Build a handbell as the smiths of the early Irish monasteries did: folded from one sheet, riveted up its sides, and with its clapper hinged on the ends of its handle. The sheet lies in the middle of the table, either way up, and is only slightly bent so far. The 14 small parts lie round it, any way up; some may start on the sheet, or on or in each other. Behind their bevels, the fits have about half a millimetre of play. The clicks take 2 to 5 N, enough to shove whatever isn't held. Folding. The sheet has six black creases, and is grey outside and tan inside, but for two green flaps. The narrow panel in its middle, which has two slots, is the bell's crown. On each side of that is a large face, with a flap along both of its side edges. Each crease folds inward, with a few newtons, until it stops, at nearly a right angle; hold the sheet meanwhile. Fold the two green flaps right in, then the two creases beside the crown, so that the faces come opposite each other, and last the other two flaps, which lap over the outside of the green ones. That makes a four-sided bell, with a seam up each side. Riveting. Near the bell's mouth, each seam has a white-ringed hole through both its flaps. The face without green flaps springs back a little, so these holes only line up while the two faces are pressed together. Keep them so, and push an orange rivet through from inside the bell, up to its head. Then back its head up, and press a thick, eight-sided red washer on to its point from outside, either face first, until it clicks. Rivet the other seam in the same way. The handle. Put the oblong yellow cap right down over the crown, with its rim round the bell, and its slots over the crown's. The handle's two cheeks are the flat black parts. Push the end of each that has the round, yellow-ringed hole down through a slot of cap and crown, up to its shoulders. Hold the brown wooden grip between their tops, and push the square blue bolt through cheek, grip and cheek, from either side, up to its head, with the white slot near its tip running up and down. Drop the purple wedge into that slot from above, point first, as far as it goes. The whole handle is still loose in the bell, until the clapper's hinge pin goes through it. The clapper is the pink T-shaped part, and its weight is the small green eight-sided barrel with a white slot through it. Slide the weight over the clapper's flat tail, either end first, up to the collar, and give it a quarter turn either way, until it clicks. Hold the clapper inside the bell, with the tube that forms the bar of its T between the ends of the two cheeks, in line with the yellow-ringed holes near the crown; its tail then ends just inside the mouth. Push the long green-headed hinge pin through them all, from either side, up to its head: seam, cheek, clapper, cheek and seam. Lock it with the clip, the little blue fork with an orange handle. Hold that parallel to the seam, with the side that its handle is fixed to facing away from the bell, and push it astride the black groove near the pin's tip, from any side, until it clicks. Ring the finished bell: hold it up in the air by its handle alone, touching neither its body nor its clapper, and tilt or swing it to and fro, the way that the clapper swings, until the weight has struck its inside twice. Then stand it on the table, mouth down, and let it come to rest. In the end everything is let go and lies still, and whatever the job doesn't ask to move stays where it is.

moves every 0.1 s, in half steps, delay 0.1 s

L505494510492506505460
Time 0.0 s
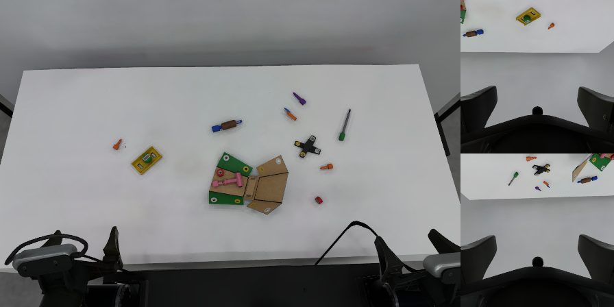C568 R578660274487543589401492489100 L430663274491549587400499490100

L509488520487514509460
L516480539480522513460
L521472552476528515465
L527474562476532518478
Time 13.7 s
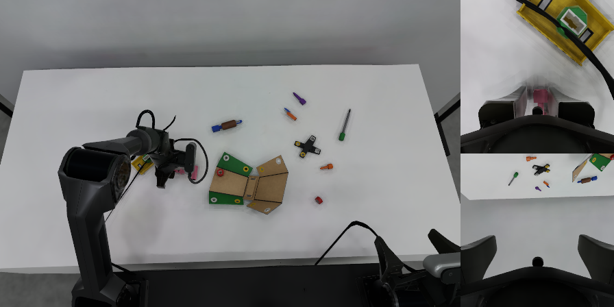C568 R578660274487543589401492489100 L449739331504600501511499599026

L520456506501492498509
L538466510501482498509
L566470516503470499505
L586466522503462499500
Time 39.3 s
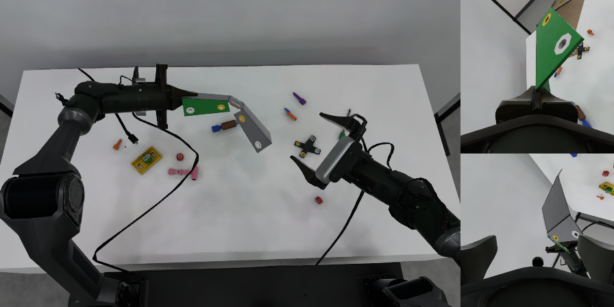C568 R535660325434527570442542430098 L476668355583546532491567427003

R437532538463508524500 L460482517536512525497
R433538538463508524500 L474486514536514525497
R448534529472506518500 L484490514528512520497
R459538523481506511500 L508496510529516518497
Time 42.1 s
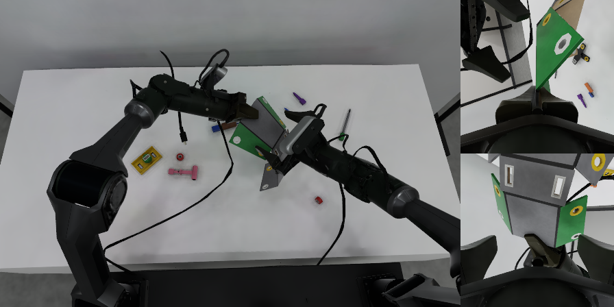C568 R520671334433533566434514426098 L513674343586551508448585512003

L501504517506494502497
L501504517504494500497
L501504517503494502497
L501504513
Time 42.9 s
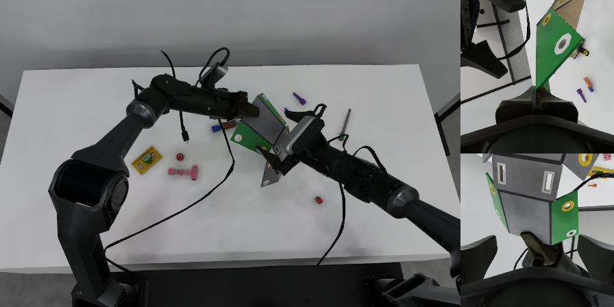C568 R520671334433533566434514426098 L513674345585551512448584513003

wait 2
R492518505501502498500
R483534508502502497500
R476548515505502496500
R474556519506502494500
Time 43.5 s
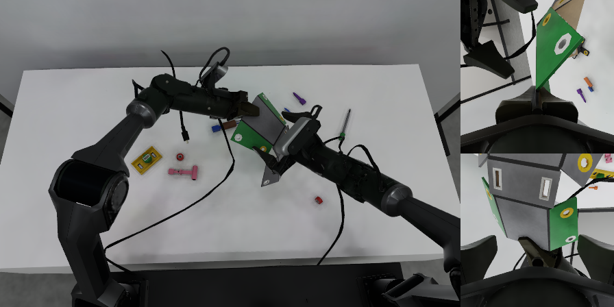C568 R518674335433533567434515426098 L513674345585551512448584513003

R491546532509504494500
R508534543510508495500
R514520545506504499500
R517514544499500502500 L502496494
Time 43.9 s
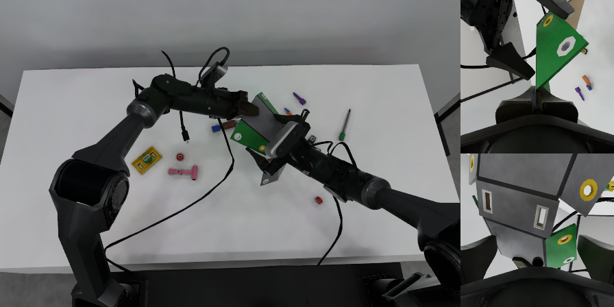C568 R515682338435533568434520427098 L513675346584552513447583513003

R521512542492496505500 L501496491
R523512541488496507500 L501496487
R526514538485498509500 L505496482499508497497
R527518536479500510500 L510496478499510497497
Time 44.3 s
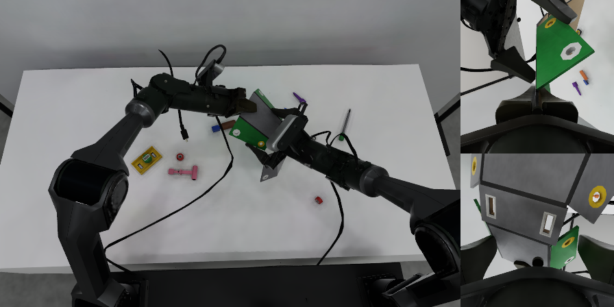C568 R514683342428532562440518422099 L512675349584552517446583511003

R528522534476502511500 L511496476499510497497
R527526532474502512500 L513494475499510497497
R524528530475502510500 L513494475497510498497
R515522521477496509500 L506494494
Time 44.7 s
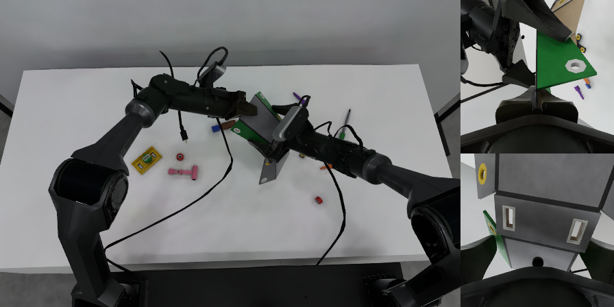C568 R515685345425533557442507419100 L512675346585552512447583515003

R511518519480494509500 L500494504
R511520519480494509500 L501494503
R513516520485500505500 L502494504
R514514519490504501500 L502496504
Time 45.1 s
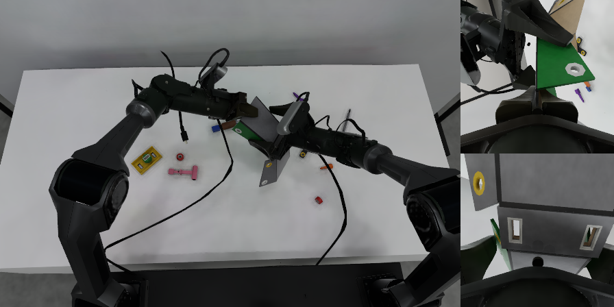C568 R514687345419533548448496415100 L513675345585552511447584514003

R507510504490504501500 L501496503
R499508490489502502500 L501496503
R494508484489500502500 L500496504
R491510477489498502500 L501498506
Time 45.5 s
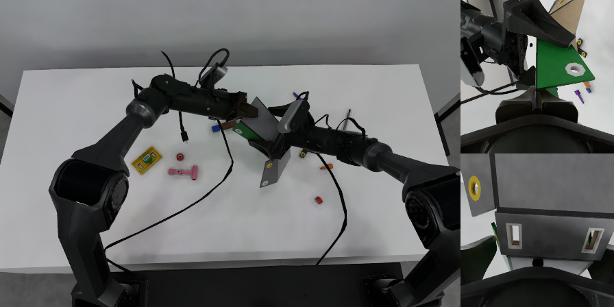C568 R514687345418533546449491415100 L513675344585552511447584513003

R494508484492500502460 L499500509
R496506488493500500460 L494500513504496500497
R502506497497502498460 L493502515504494500497
R506506502498502496460 L494504513502494501497
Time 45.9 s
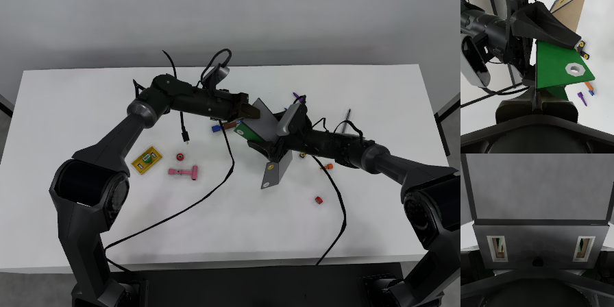C568 R512687342416533544450487414079 L514674343585552509448584514003

R506506502498502496460 L494504513
R506506502498504496460 L494502513
R506504502 L495502511
R506506502 L495502511
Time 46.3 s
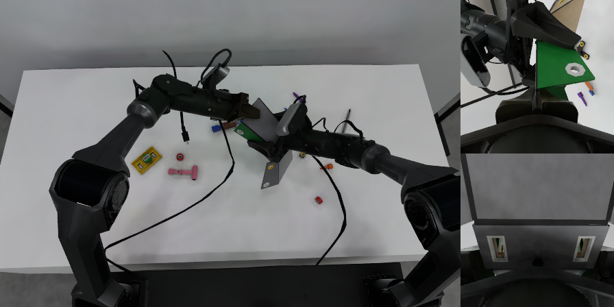C568 R512687342416533544450487414079 L514674343585551509448584514003

R506506502 L494504510
R504506500 L495504508
R504506500498502499518 L495504508
R504504500497502501518 L496504507
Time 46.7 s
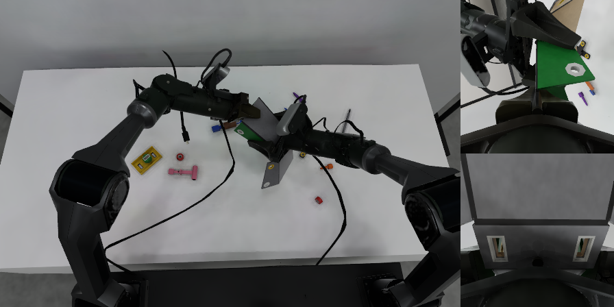C568 R512687342417534544450487414080 L514674343585551510448584514003

R501502498497500501514 L496502507
R494492498 L496504500
R494490498505496503500 L497508493
R494490498505496503500 L497506493
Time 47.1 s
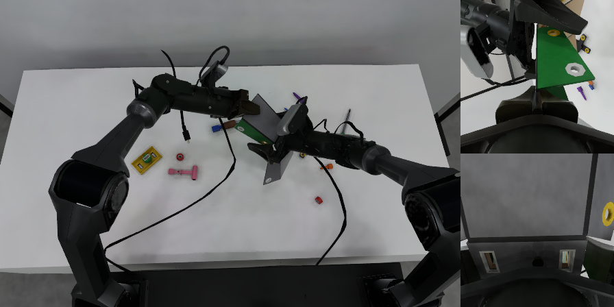C568 R514689342418536545447486416095 L514674346585551514448584513003

R494492498503496502500 L497506493
R496494500 L497506493
R497494501 L499506494
R523486491 L499504497
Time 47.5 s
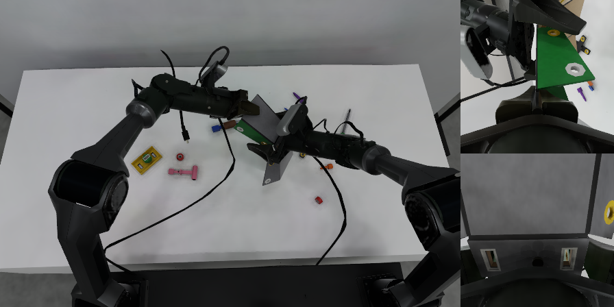C568 R513689342418535544448486416095 L513674345585551513448584513003

R546476480 L499504497
R565472473 L501504498
R569472466
R562482473490506501460 L475514513493494500497
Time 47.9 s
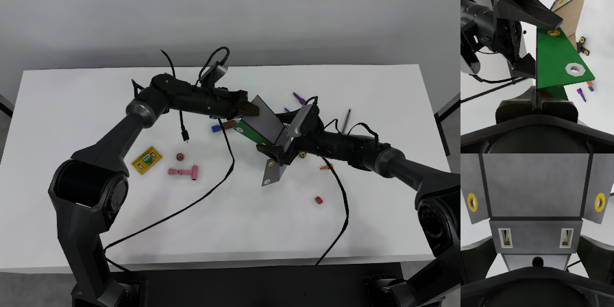C568 R520685339417534544449487415095 L513674345585551512448584513003

R555492481482508503460 L449524527484486499497
R535500489483508504460 L456522524486488500497
R528512501479512503460 L443528530481484500497
R520520506475514505460 L438530529477482499497
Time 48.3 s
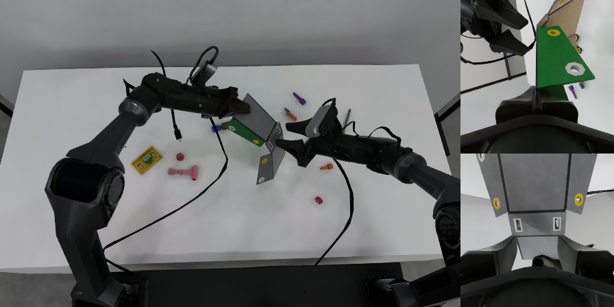C568 R527683337418536544447481417040 L507676348584552514447585506003

R518524509471514505468 L438530527473480497497
R519530515466518504484 L433530526471478498497
R519532519466520504500 L428532527469476497497
R519530519469518504500 L435530523472480496497
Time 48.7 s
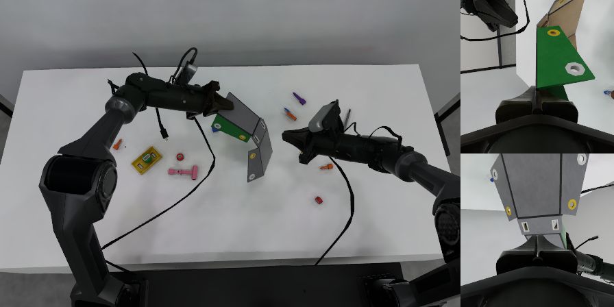C568 R529686338419539544443466425000 L497680353583553516448585488003

R521534523466522504500 L433532519470478495497
R522538526462524504500 L429532518467474493497
R519532522473520502500 L452520512475480494497
R519534522470522502500 L461522506472478492497
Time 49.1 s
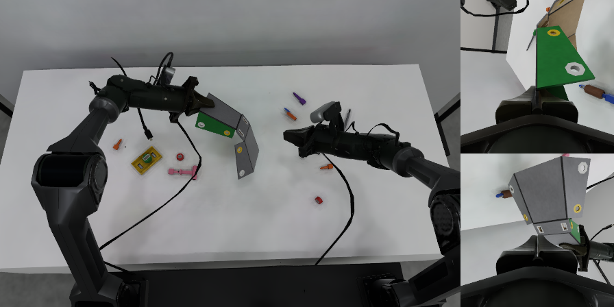C568 R531691341422545544438449440000 L483685358582554520454582466003

R521538523467524503500 L463524502466476490497
R518544524461528506500 L474524500461472487497
R518548521458530506500 L483522496459468486497
R503546507466526504500 L503520492459468486497
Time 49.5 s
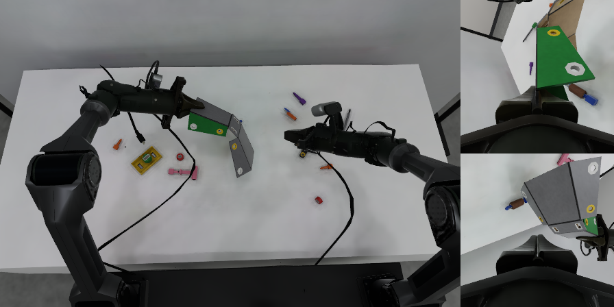C568 R532695343425549544434439456000 L479688358581554521462577449003

R489544491473520502500 L516520489459466486497
R489532491484514499500 L518508495473476490497
R494522491489508498500 L525504490475476491497
R502516497495506497500 L528504487472476492497
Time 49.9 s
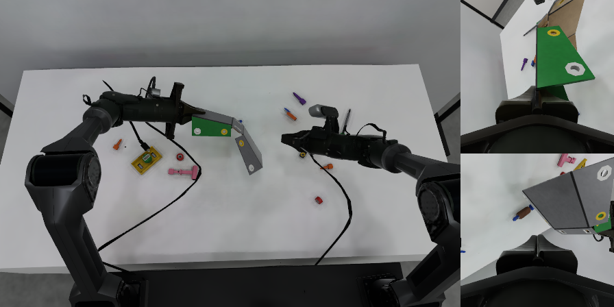C568 R531700343427553544433433470000 L480692356581554523475567430003

R506514499495506497500 L524502489477480492497
R507514497495504497500 L523502491478482493497
R507512497497504498500 L520502491481482493497
R504510498 L518502490483484494497
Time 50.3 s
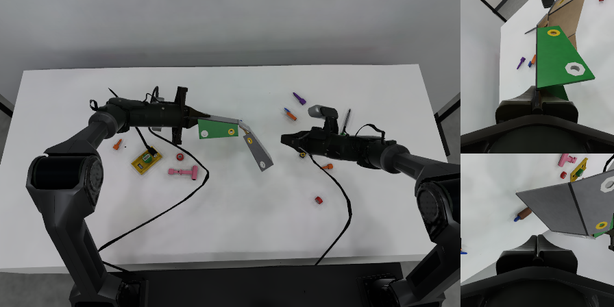C568 R531701343428554544432432472000 L483694354580555524485558420003

R503508499 L518502490484486495497
L514500493488490497497
L514500493488488497497
L513500491488488497497
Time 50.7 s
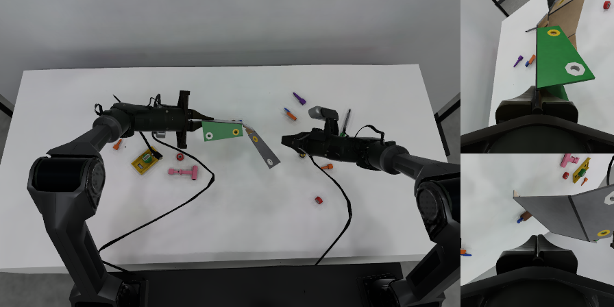C568 R531702343429555544431432474000 L485695352580555525491551414003

L514500490486488496497
L510498495491492496497
L508496498495494497497
L506494499
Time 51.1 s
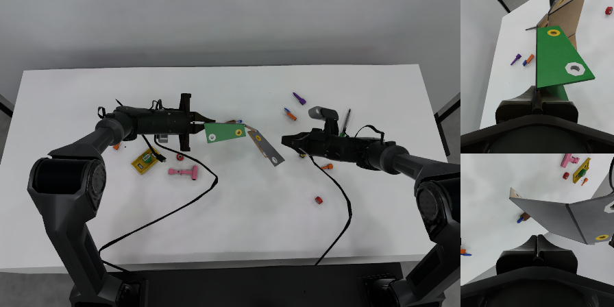C568 R531702343429555544431433473000 L486696351579556526496546411003

L506494499
L506494499
L506494499
L504496500
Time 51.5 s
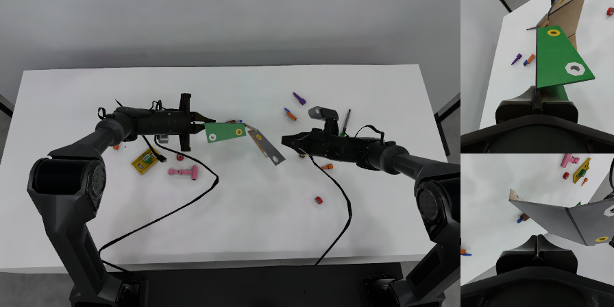C568 R531702343429555544431433473000 L487695351579555526497546411003

hold
hold
hold
hold
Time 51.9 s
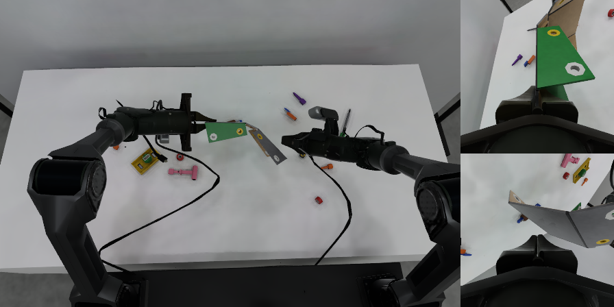C568 R531702343429555544431433473000 L487695351579555527498546411003

hold
R484508485
R466516468499502502500
R460518462500508504500
R464516467500514507500
R470512476500518507500
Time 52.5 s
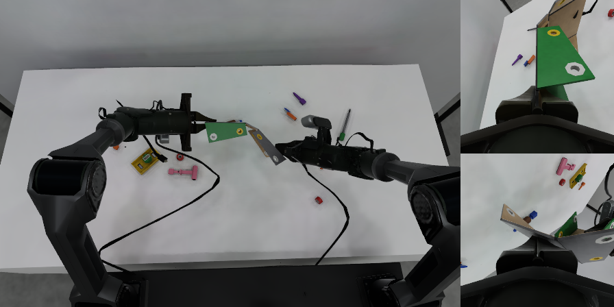C568 R526705338429554545432431475000 L487695351579555527498546411003

R466510476501518510500
R461508475501516510500
R459508476501516510500
R454504480501518513500
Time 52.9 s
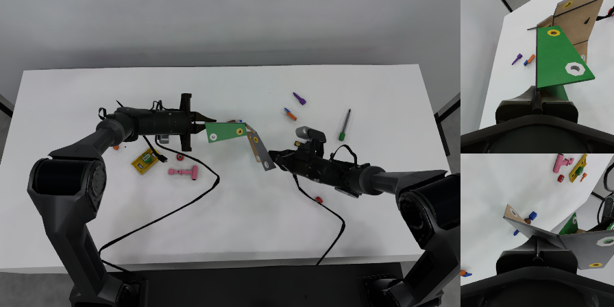C568 R522707334433552553432428484000 L487695351579556527498546411003

R449502479501518513500
R446498484503518514500
R444496488502520516500
R441494493502522516500
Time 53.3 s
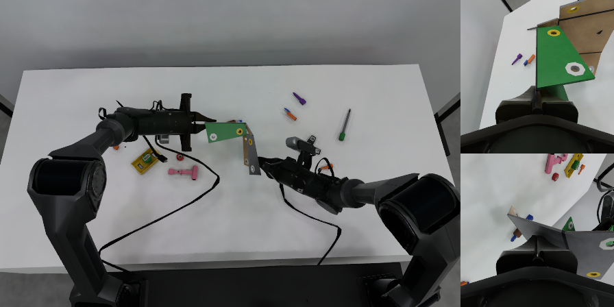C568 R513709330437548561435424493000 L487695351579556527498546411003

R440490497504522517500
R440484504504524517500
R440478509504524519500
R440474516506526520500
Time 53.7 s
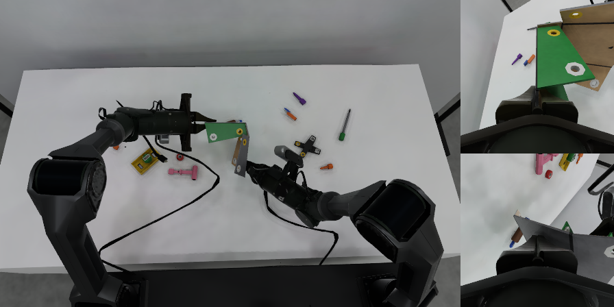C568 R506711329443547568439421503000 L487695351579556527498546411003

R439470518506526520500
R434462522508524522500 L508496495
R432456525509522523500 L512496493
R431450529509522523500 L514494493
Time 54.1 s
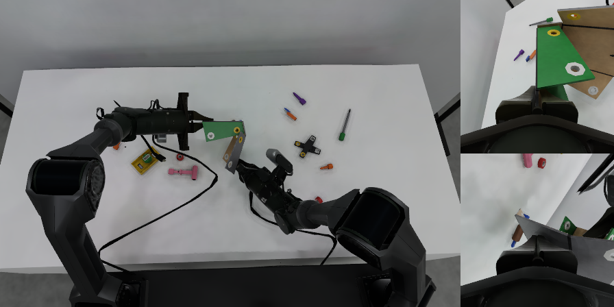C568 R501711331453544577446417514000 L485696353577557529499547412003

R433446533509522523500 L515496488497504498497
R442442539509514520500 L513498487495504497497
R449440543509508515500 L513500487495504497497
R452436545511500512500 L513504487497504498497
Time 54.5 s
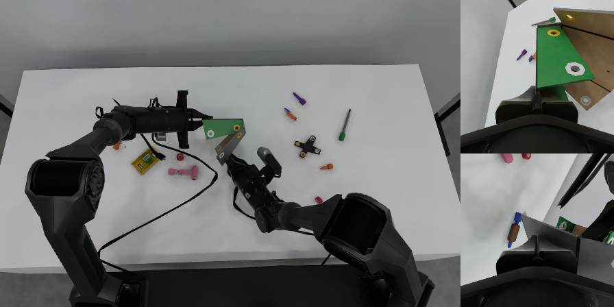C568 R495710336462542582454414523000 L485694354577556530500547412003

R454432549512498510500 L511504486497506498497
R461434539513498509500 L511506486497506498497
R469438530515498510500 L512506484497506498497
R475440524515498510500 L512506484496506500497
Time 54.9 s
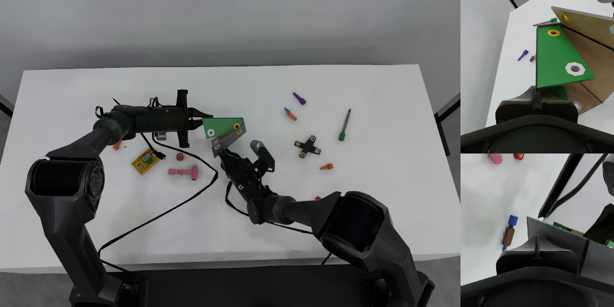C568 R492709339462544581453415524000 L485694354577556530501547412003

R476442523517498511500 L511508483497506501497
R476440523517498511500 L511508483497506501497
R476440523517498511500 L510508485497508501497
R484452499517496511500 L508510484497508501497
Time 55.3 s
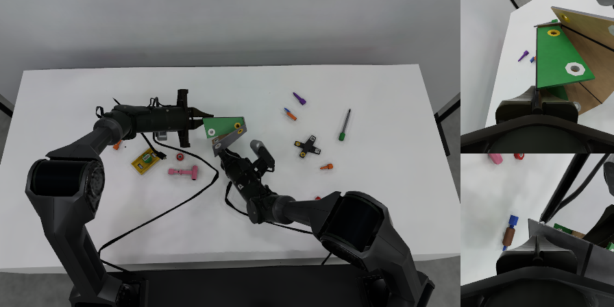C568 R492709339462544581453415524000 L485694354578555530501547412003

R492462478517496511500 L508510484499506502497
R504478460514498511500 L508510484499506502497
R510492447512496510500 L503512488
R500488462509496508500 L491500499494496501497
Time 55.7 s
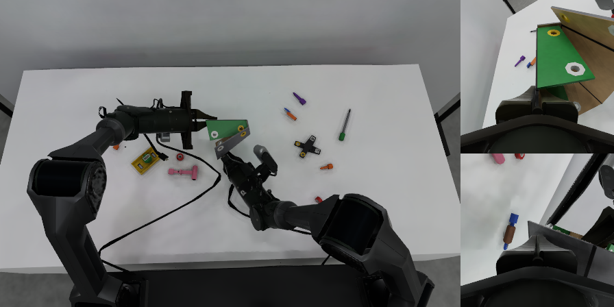C568 R494709335462541583455413521000 L488693351580554526499545411003

R496484481507496507500 L480490513488484500497
R494484494506498506500 L472474522479472499497
R497484498504498505500 L472460525476466497497
R496484500 L471454527473462494497
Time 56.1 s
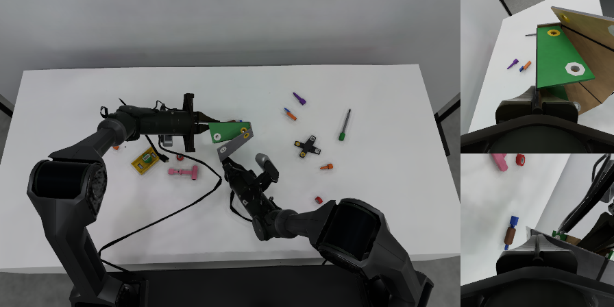C568 R494709332460538583456412519000 L489692349580555523503535406003

R498486499 L470452528473460494497
R500490500 L471456527472458492497
L466458531474458493497
L463464536477456492497
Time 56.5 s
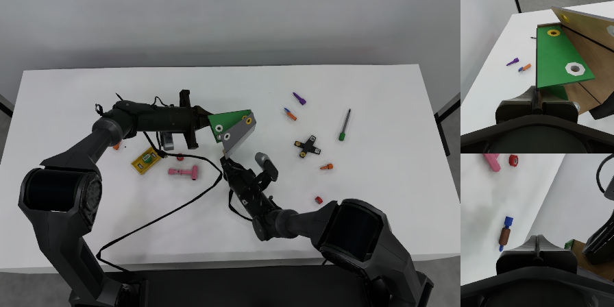C568 R493706332458535584458411517000 L490685348580555524519514403003

R504506498 L459470538478454493497
R504506498 L457478541478454493497
R504506498 L455484545478452493497
R503506499 L455492547479452491497
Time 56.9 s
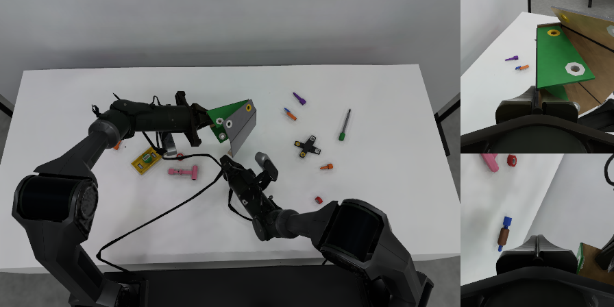C568 R493706332458535584458411516000 L489681348580554525534493406003

R501504498 L455498547479452491497
R519492486498502503540 L454504546479452491497
R536480473498504506540 L454506546479450491497
R549458479499506513540 L454508546484454495497
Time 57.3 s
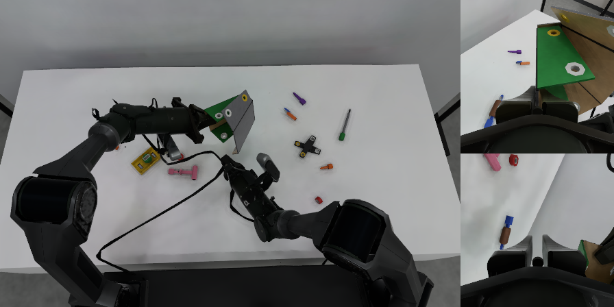C568 R495706331458536584458411517021 L488683349579554528548473416003

R550440489499508516540 L455506545488458497497
R550428499500508519540 L453504544491462499497
R536448504501506513538 L454500542497470501497
R541454507499506513522 L456498543501472503497
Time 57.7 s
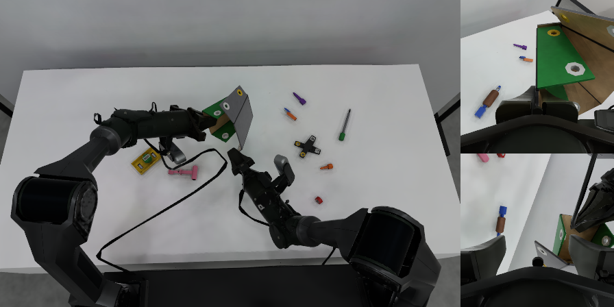C568 R502696328458532585467408519084 L487686349578554532557460428003

R548452507497506515508 L456498543502472504497
R557442511497508519500 L454500542501472503497
R541460507496506514500 L455498540504476505497
R531472529496508517500 L457496541506478506497
